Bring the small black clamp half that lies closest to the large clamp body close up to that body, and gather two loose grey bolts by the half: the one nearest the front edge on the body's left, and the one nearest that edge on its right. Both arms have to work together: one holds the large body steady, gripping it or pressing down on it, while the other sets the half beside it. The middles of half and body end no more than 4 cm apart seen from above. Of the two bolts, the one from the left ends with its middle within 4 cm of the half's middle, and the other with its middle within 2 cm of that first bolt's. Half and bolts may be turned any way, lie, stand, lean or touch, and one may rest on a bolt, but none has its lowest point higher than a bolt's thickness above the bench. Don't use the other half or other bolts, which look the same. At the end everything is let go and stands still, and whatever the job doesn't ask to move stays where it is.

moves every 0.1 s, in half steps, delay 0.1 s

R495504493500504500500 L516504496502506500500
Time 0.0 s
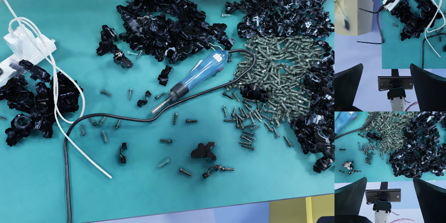C563 R582565319495588548599500510087 L404565295493587548599501513087

R490506487502508500500 L529510494506510499500
R475522477498518500500 L558520494514522498500
R464528470500528500500 L586522495522534499500
R454546460496540503500 L618534490526546497500
R452558454494552503500 L638546492527556494500
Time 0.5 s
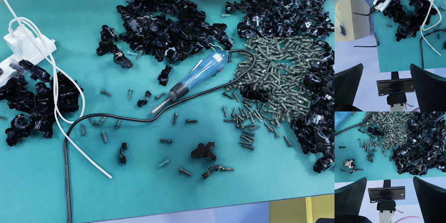C563 R577572315498590543600500505087 L413571295498585553600502501087

R445572449492562503460 L658560489527564490467
R441578449493570505460 L670568488526568486467
R437586448493578507460 L681574484526574482482
R433588448495582507470 L689578481525576478500
R429592449495584509479 L693588479521578477500
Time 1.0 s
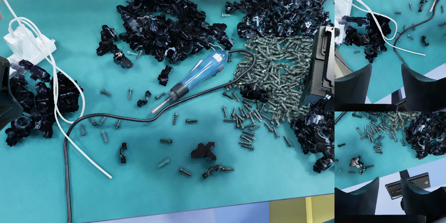C563 R564590302510595530597498475032 L446586296530571564589502455054

R427594449495584511494 L695596476515580476500
R429590451496582513500 L690596473511582474500
R429586453498580512500 L686598469509584477500
R434576458498574512500 L677586468509582475500
R438572462496568513500 L671574467508582473500
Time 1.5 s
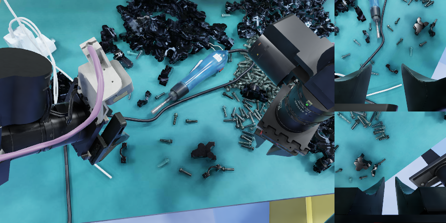C563 R549612289517597516576497435019 L491608298574550545552500414054

R445560467494558513500 L651566466505576475500
R449554468492550513500 L636560464501570478500
R463542481495536511500 L617534468501562478500
R477534491497526506500 L606506476505556473500
R486528498499516504500 L574492482505540477500
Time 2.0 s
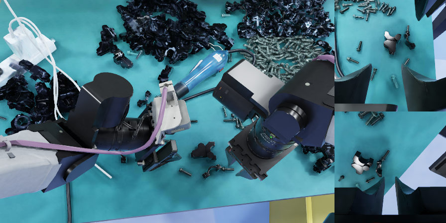C563 R542622284515598509558498419019 L513624296590541515519495402054

R488528502498510502500 L551492485506528483500
R492526501498506500500 L526504482503518492500
R492524501 L514518480499514496500
R498520502504502497500 L512518482499512496500
R501516506505502495500 L512516484501510496500
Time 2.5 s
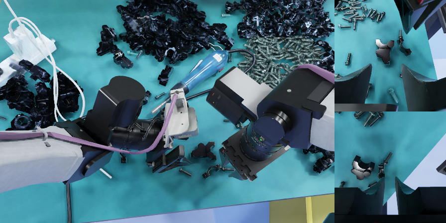C563 R540628284515599508555498416019 L519629294593536505508493401054

R503510506505502495500 L520502495505508495500
R503506508505502495500 L525490509509504495500
R503504506 L525486507509504495500
R503504504 L523482509509504495500
R501504504 L523480509509504495500
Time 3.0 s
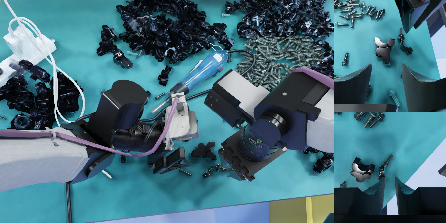C563 R540629284516598509555499416019 L519631294593536505508493401054

R501504504 L523478507509504493500
R501504504 L523480507507504493500
R501504504 L521480505507504495500
R501504504 L521482503507504495500
R501504504 L521482505507506495500
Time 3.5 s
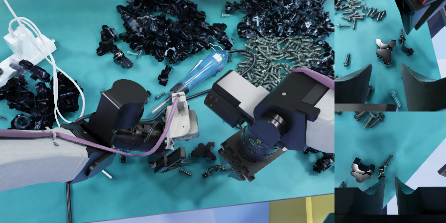C563 R540629284516598509555499416019 L520630295593536506508494401054

R501504504 L521482503507506495500
L521482503507506495500
L521482503505506495500
L521482503505506495500
L521482503505506495500
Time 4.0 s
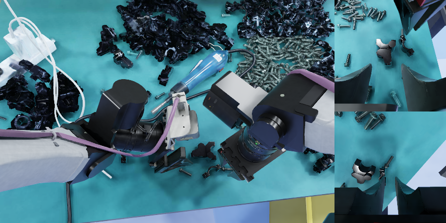C563 R540629285517598510554499416019 L520630295593536506508495400054

L521482503505506495500
L521482503505506495500
L516486500505504495500
L512490498503504496500
L512492498503504496500
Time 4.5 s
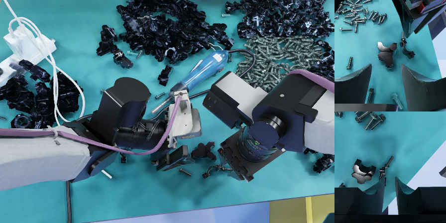C563 R540629285517598510554499416019 L521629295594535506508496400054

L512492498503504496500
L510492499
L510492499
L510492497
L510492499
L510492497
L510492499
L510492499
L510492497
R492500497493502509505 L518494500503504496500
R481500494488504518505 L524496501503506496500
R464500491478506531500 L535502503503506496500
R454498488471506542500 L541500509505506495500
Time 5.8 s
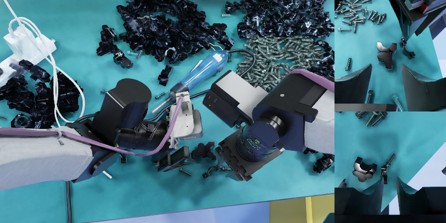C563 R538630285511599507552501415023 L522631296594535505507496400054

R450502484470504544500 L537504507503504496500
R449502479470502544500 L529508508503504496500
R461508479476500533500 L523504507503502496500
R474510483481498525500 L523496505505502495500
R484512488488498516500 L521488503505502493500
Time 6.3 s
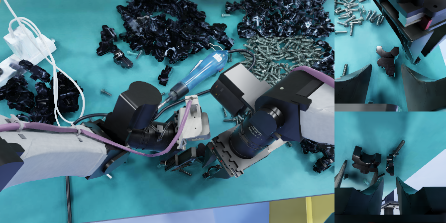C563 R530632284490599494549500413023 L526634296594535504505496400054

R491514493491498509500 L519486504505502493500
R497514494496496503500 L515488504503502496500
R501514496500494500500 L513490504
R501508496502496500476 L513490504503502496460
R500502498500498500476 L512490502503502496460
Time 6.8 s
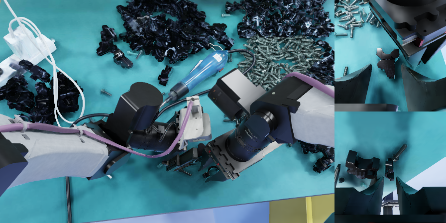C563 R529636283487599491550499414011 L527634296594534504505497400036

R502500500500498500489 L512490502501502496464
R502500500500498500490 L512490502501502496468
R502500500500498500490 L512490502501502496468
L512490502503502496468
L508496503502500498490
L502500502500500500490
hold
hold
L504500501
L504500501
L504500501
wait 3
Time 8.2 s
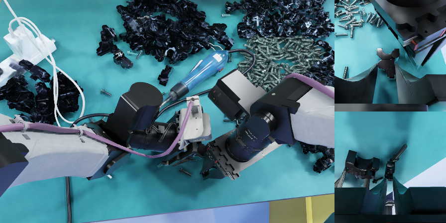C563 R529636283487599491551499414011 L527634296594534504505497400032

hold
hold
hold
hold
hold
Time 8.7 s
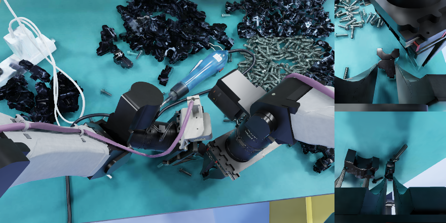C563 R529636283487599491551499414011 L527634297594534504505497400032

R496478503504500501490
R493456507506500503490
R494436513507502505490
R487420526511504509490
R488432528509496509490
R493448523507486505490
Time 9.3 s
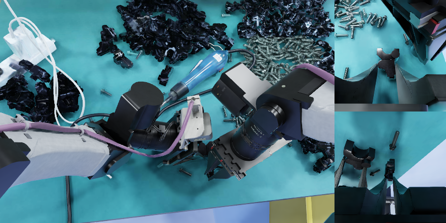C563 R530628282489599490552497415011 L527634297594534504505498400032

R499466526505468505490
R506476529505452505490
R512484533505434505490
R516484532505420507490
R519484536507410507490
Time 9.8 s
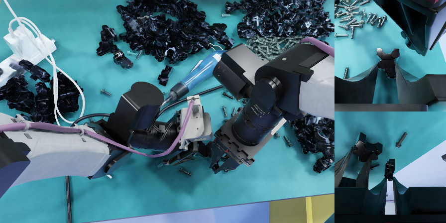C563 R532626285492599486571496430011 L527634297594534504505498400032

R521484536507404507490
R521484534507400507490
R520486532507400509490
R520488530507408507490
R518488528505418507490
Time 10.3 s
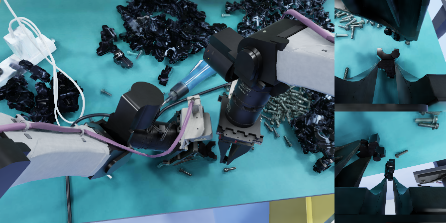C563 R537625289500598482599498487011 L527634297594534504505498400032

R513504522505436505490
R511520519505452505490
R504536514504470503490
R501548506500484502490
R484540504499492506490
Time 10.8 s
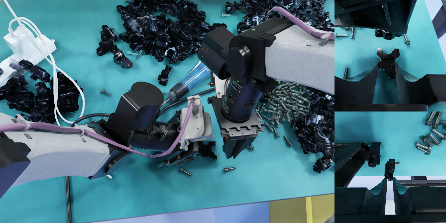C563 R539630292503599483599500515011 L527634297594534504505498400032

R467526508499496510490
R465508507502498512490
R466500504501500510490
R483504496500502502490
R497512490497500496490
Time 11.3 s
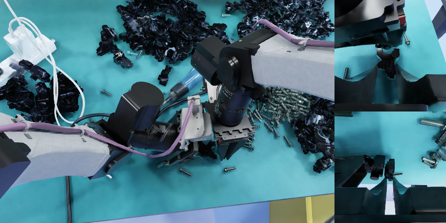C563 R537634293502599484598501518011 L527634297594534504505498400032

R499510492
R497508494
R494502499
R494502499
R494502499
R494502499
R492500499
R492500501
R494500499
R494500499
R494500501
R494500501
R494500499
R490492503504506503490
R487486508509508507490
R489486508509508505490
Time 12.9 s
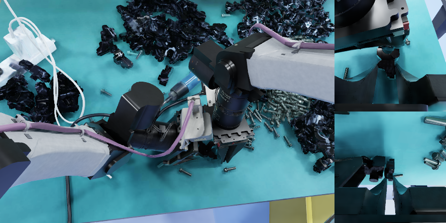C563 R538635292503598483598500518010 L527634297594534504505498400032

R491484505507506505490
R494492501502502502490
R497498496498500500490
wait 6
R500492502502502502514
R505484505504502503507
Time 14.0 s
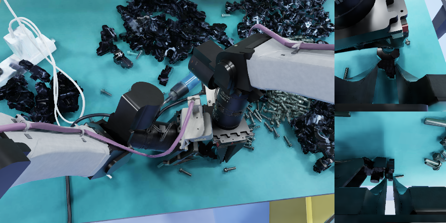C563 R537635292503599483598500517011 L527634297594534504505498400032

R501472506507502505505
R489460508507500509500
R490444503507500509500
R489434506507500509500
R487436510510500511500 L500488500502500498522
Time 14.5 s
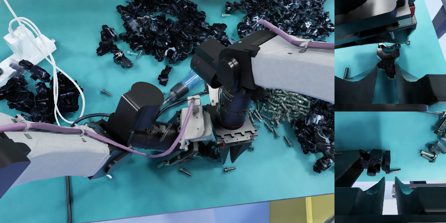C563 R539631291505598482598498518018 L527634297594534504505498400032

R485444512510500511500 L500476500501500496522
R487460510509500509500 L499468504501500496519
R487472510507500509500 L495458509
R491482505507500507504 L480436505502496498521
R494488503505500505500 L468410504504492497521
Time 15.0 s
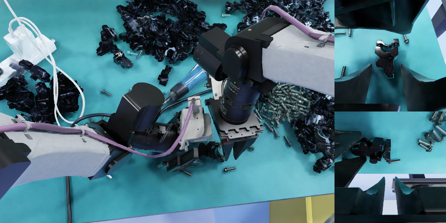C563 R538626291504599484598499518018 L526635296593536503505495400058

R484486498509486507500 L444388507507486495512
R473486495515472508500 L420388507508480497500
R456484488524442513500 L385400515506470501500
R444484485533420518500 L363406520506462503500
R441484480535400522500 L355410517506460503500
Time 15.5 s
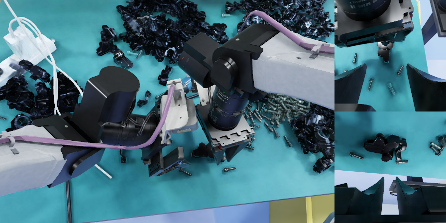C563 R530626288501600493591502542021 L510616294591539514517495402074

R443484477535392524500 L354414511508460503500
R448490477527398525500 L365416504508466501500
R450496476520404528500 L375414498508472499500
R470518486508432517500 L376426494504472501500
R485534494503456508500 L376434490504472501500
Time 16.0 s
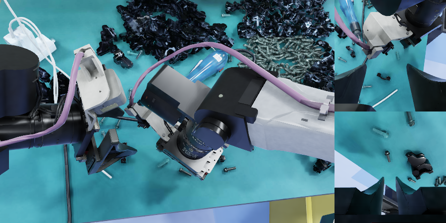C563 R517626283484599505548503588021 L482601293583543534541492409074

R494538499498476502500 L424452506510482503500
R496540499498488500500 L473464524516494502500
R498534500500492498500 L497478521514502502500
R503526504503496496500 L496482517512500500500
R503514504504496497500 L494474513514500500500
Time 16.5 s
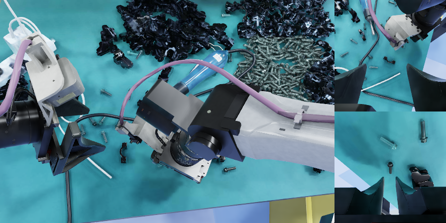C563 R516633283483598504540503591021 L474599294580546540548492413074

R503508504 L494474513514498500500
R503504504 L491474511512498500500
R503504504 L491474511512498498500
R502504502 L493474511512498498500
R502504502 L493474511512500498500
R502504502 L493474511512500498500
R502504502 L493474511512500498500
R502502502 L493474509512500498500
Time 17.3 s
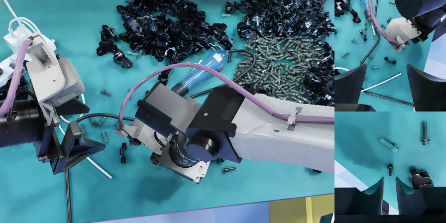C563 R516634283483599504539502592021 L474599294579546540548493412074

L495474509512500498500
L495476509510500499500
L495476509510500499500
L495476509510500499500
L495478507508498499500
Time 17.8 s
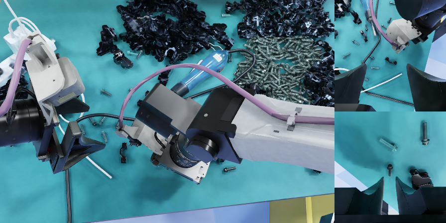C563 R517634284484599505539502592021 L474599294580545540547495412074

L495480507508498499500
L495480507508498499500
L495480507508498499500
L495480507508498499500
L495480507508498499500
L495480507508498499500
L495484505506498499500
L496490503
L496496503
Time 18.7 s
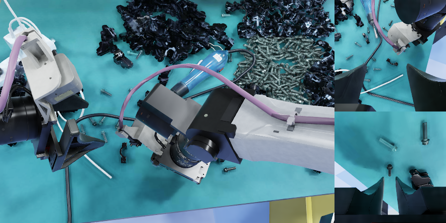C563 R517634284484599505539502592021 L474597295580544541548497412074

L496496503
L496496503
L496496503
L496496503
L496496503
L496496501
L498496500
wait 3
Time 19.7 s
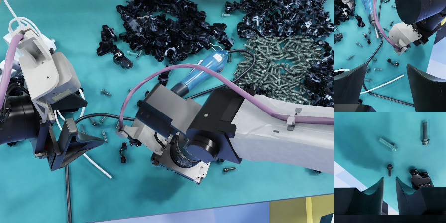C563 R517634284484599505539502592021 L474596295580543542548497412074

R498504502500502500500
R496506503
R496512503500504500500
R498518500498506498500
R502522498497506496500
R503524496497504494500
